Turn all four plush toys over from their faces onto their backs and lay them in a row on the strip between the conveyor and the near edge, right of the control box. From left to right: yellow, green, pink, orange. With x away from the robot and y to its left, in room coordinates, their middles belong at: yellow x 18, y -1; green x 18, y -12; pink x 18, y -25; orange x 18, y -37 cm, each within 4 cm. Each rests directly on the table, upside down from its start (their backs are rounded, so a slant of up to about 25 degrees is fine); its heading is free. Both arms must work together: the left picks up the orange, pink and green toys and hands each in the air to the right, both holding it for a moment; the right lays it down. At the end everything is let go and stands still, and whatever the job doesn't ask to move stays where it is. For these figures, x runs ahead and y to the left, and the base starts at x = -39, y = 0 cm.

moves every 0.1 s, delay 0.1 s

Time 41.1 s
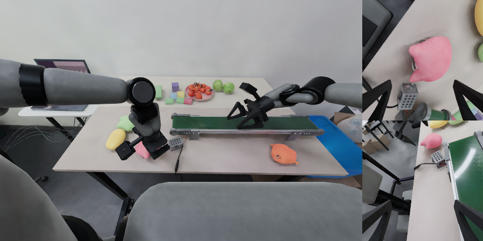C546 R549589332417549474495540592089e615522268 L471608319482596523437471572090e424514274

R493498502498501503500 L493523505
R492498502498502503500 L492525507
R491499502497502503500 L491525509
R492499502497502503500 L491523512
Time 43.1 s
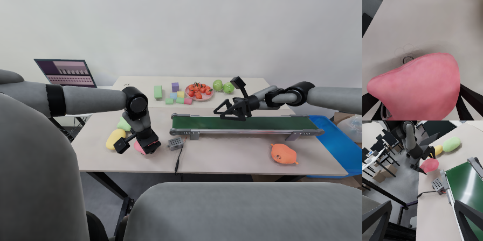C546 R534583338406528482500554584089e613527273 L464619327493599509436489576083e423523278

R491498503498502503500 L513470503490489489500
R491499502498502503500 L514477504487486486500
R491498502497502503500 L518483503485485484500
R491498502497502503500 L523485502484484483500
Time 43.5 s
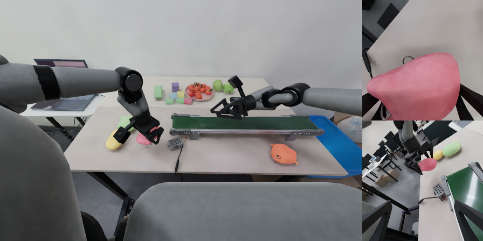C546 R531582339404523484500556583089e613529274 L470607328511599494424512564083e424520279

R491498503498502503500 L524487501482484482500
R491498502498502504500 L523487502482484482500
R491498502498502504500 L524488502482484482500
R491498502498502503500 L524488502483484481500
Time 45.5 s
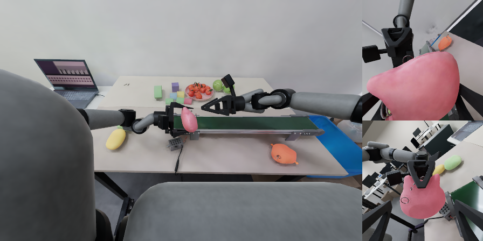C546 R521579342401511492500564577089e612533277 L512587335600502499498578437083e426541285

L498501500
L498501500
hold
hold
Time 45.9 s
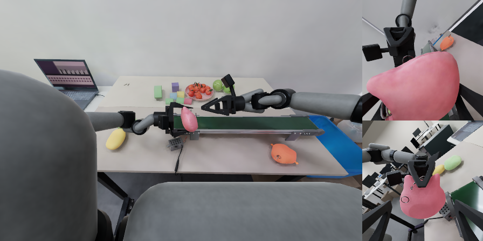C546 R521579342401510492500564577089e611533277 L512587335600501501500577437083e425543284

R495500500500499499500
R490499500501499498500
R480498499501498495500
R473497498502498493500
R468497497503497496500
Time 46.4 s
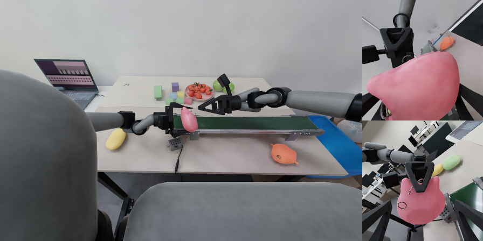C546 R516579343401515492503563577089e610533279 L512587335600501501500577436083e425543284

R469501496501498498500
R475506496
R478506495
R485504496
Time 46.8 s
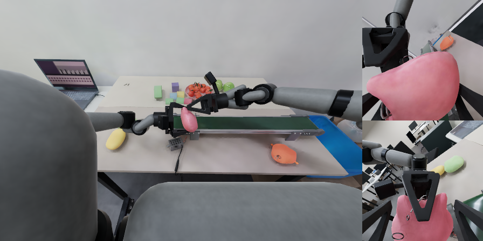C546 R505579342402518491504561579089e607535284 L512587335600501501500577436083e425543284

R490503496
R496502498500499499495
R499502499500499499495
R500502499500500499490
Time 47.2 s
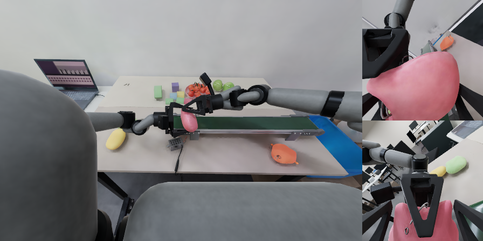C546 R502579341402518490503561579086e606536285 L512587335600501501500577436083e425543284

R501502500500500500490
R501502499500499500490
R500502499499499499490
R500501500500500499490
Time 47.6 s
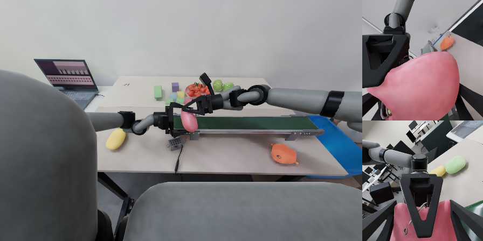C546 R502579342402518491504561579072e606536285 L512587335600501501500577436083e425543284

R500500499500500500490
R500501499499500500495
R500501500500500500495
R500501500500500500495
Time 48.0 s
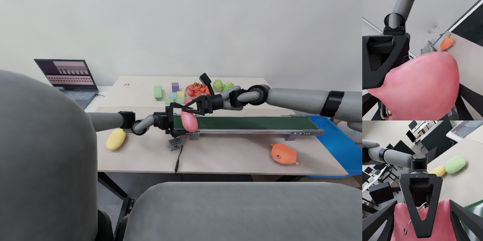C546 R502580341402518491504561579071e606536285 L512587335600501501500577436083e425543284

R500500500500500500505
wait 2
L500500500500500500514
L500500500500500500508
L500500500500500500505
hold
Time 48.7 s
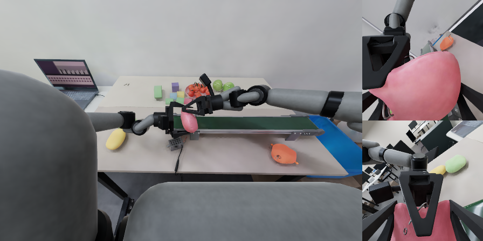C546 R502580341402518490504562579071e606536285 L512587335600501501500577436089e425543284

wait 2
R504499501 L497500500
R507499500 L494500500
R517501498502498496500 L484501501501501502500
R527505497504496493500 L476502503502501504500
R538510493508493487500 L463504509504501511500e492491492
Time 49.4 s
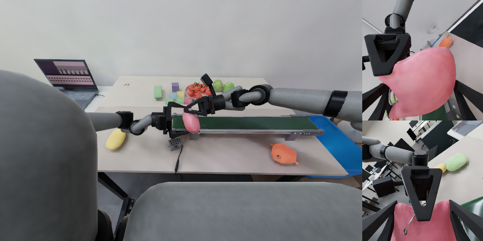C546 R505580340403521488503560580071e607534284 L508588335600502500499577436090e424542283

R543515489511491482500 L457505510507503516500e492486492
R547519485513489478500 L448507515509503521500
R547520482514487476500 L444511515510504526500
R547521481514486476500 L443508518512505528500
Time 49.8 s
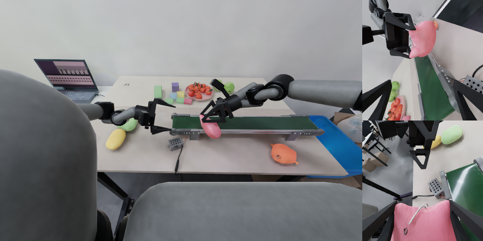C546 R522588335415548480505545589071e610526278 L490591340597526498477580444090e422537281

R547521481515486476500 L442508519513505528500
R548521482515487476500 L442509518512505529500
R547519482515487476500 L442511517511505529500
R547519483515486476500 L441510517512505529500
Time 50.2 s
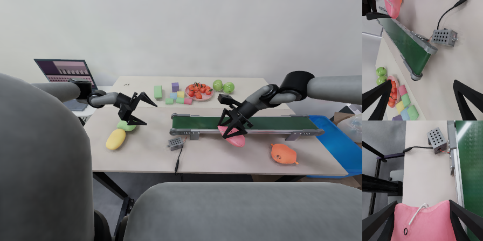C546 R542599327443579479499525597071e612518269 L467594348578562500443572460090e422530281

R546519483515486476500 L441510517512505529500
R545520484515487477500 L441512516511505528500
R544520486515488478500 L442513516510505528500
R535523489512491482500 L453518511508504524500
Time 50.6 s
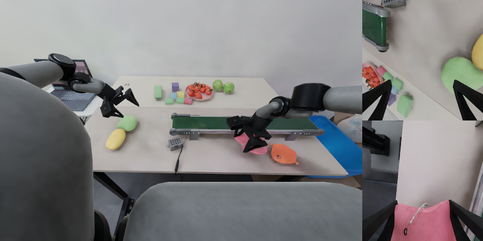C546 R561608319477597489483508598071e613513261 L441597356546588510415547476090e421528280

R527527492509493486500 L462520509507503519500
R515529496505495492500 L472521506505502513500
R505530498502498497500 L480520503503502509500
R500527499 L492516501501502504500
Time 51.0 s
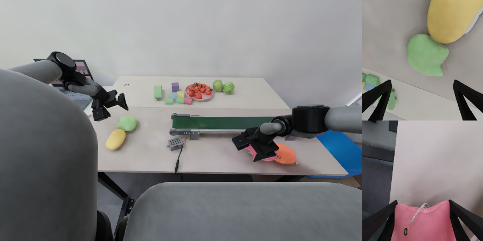C546 R570619317494600499475500597071e613513259 L427604360523596518405526483090e419531279

R503523499 L498512499
R502513500 L500507499
R502507500 L501504500
R502504500 L501502501
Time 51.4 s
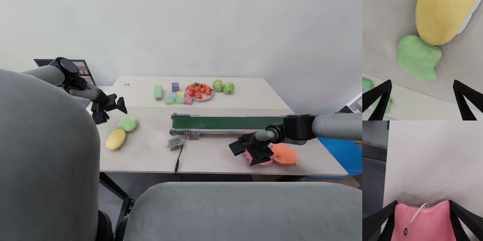C546 R570626316495600498475500597071e613517263 L425607360521596518404524483090e419533279

R502503500
R502502500
R502502500 L501502499
R502502500
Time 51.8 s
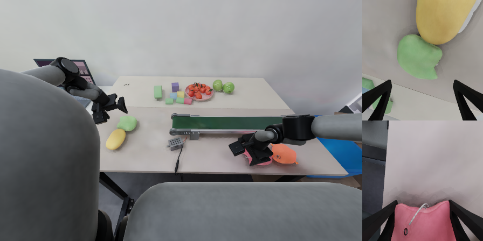C546 R570626316495600499475500597071e613518263 L425607360521596518404524484090e419533279

R502501500
R502501500
hold
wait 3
R500501500500500500519 L501509502
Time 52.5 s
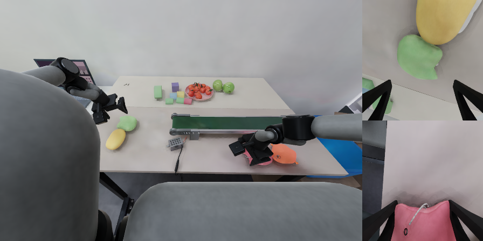C546 R571627317495600499475500597071e613518263 L425607360521596518404524484090e419534279

R500500500500500500519 L503518503
R500500500500500500512 L507525502
R499498501 L507526501
R498495501 L510524502
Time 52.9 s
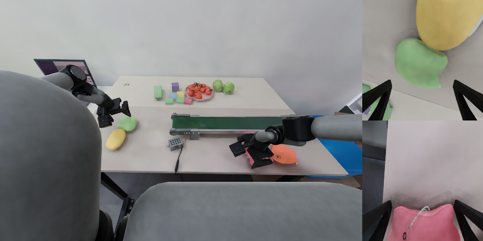C546 R571627316495600498475500597088e613518263 L427614361521596518404524485090e420537281

R498491501 L513523502
R498484501 L513519501499499501500
R496476500 L511518499498499502500
R495467499 L509513500498499505500
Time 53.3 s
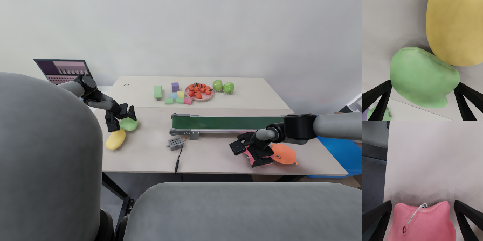C546 R571624316496600499474500597089e613516262 L432622363521596518404524484090e421541282

R493461499499501502500 L507510501498499508500
R489462501498503506500 L504506500499500508500
R487465504497505510500 L503500503500500506500
R481473502494507515500 L502499501499500503495
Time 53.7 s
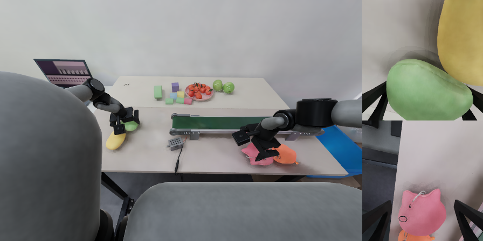C546 R568611317490599497478501598089e613511256 L434627362511598516402514483090e422542283

R477479503492509518500 L500498501500500502495
R476486504491510520500 L500498501500500501490
R478493503489511521500 L499498500500500501490
R476493503489512522500 L498492500500499500490
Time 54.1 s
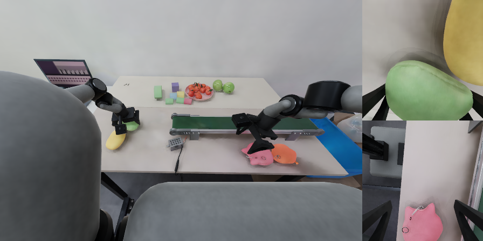C546 R558602318464593489490508599089e613510255 L435627363510598516402512484081e422542284

R475492504489512522500 L498487500500499500495
R475491505490511523500 L500477501500500500495
R475491506490511523500 L502470500499500499495
R474491506490512522500 L511464496498499494505
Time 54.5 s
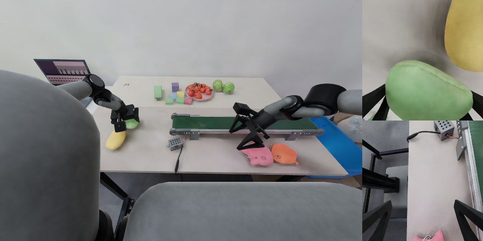C546 R549599320434574485503522597089e615514258 L436622363511598516402514483081e422539283

R474491506490512522500 L517461493497497490500
R475491507490511523500 L528466488494496485500
R476491507490511523500 L536470486493495480500
R475490507490512522500 L543475483492495476500
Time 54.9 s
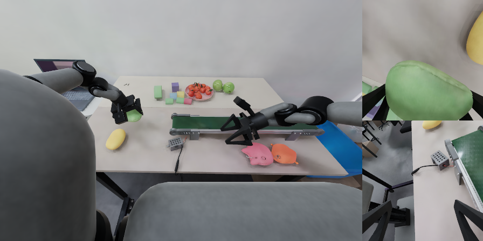C546 R539595322412547489509539592089e616520262 L447608359530595511408531478081e421532281

R474490507491512522500 L543478481491494475500
R475490508491512522500 L546479481490494475500
R476490507490512522500 L548477482491494474500
R479491506492510519500 L550476482491494473500
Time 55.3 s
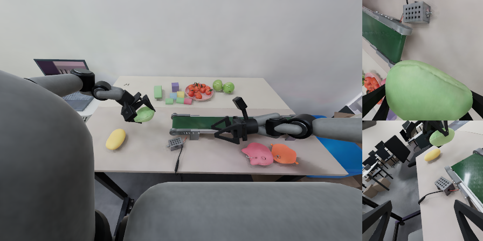C546 R529591325402517501511554583089e616527265 L467600351562579502427558465081e421530280

R482492504493508517500 L548476483491493473500
R485492502495505513500 L547478482491493473500
R489494501497503508500 L548480481490494473500
R494495502499502504500 L547481481490494473500
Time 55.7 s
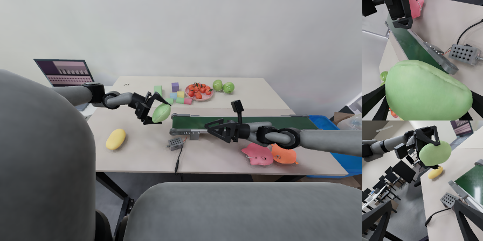C546 R523590327401499511508563577089e616534267 L488590344587549500457576452081e420532277

R496495501 L547480482490493473500
R497496501 L540483484491494477500
R497495501 L533486487492496481500
R498496501 L523490493495497486500
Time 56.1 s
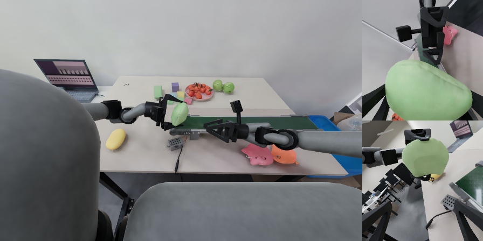C546 R523590327401497512508564576089e616535267 L506582337598517504489579440081e419536277

R498496501 L517493494496498490500
R498497500 L507498497498498496500
R499498500 L503499499
hold
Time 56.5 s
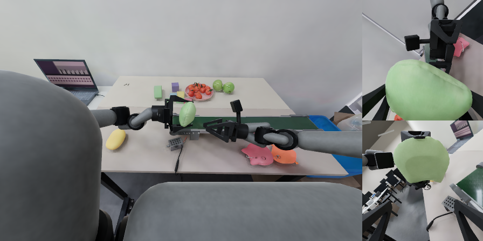C546 R522589327401496512507564576089e616535267 L511580335600506505499577437081e419540277

Le498504498
Le498504498
hold
L498501500
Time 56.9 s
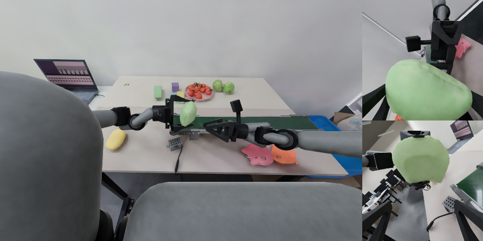C546 R522589327401496512507564576089e616535267 L512579335600505506500577437081e419540277

hold
hold
hold
hold
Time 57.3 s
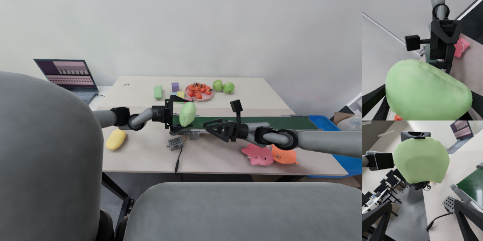C546 R522589327401496512507564576089e616535267 L512580335600506506499577436081e419540277

hold
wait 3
R495500500500501502500
R490500501500502503500
R479500502499503504500
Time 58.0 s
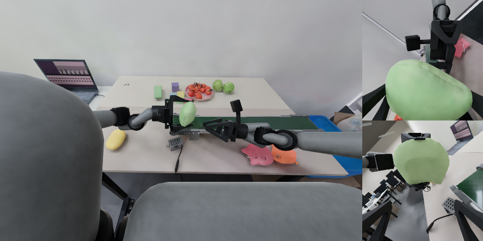C546 R521588328401495514507564577089e616536268 L512580335600505506500577436081e419540277

R472499504499504505500
R468498503500503504500
R469498503500501503500
R473497503
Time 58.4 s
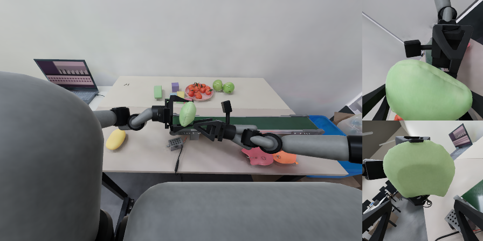C546 R511588330402489519507565576089e614542272 L512580335600505506500577436081e419540277

R477498504
R486500503
R491500502
R497501501500500499495
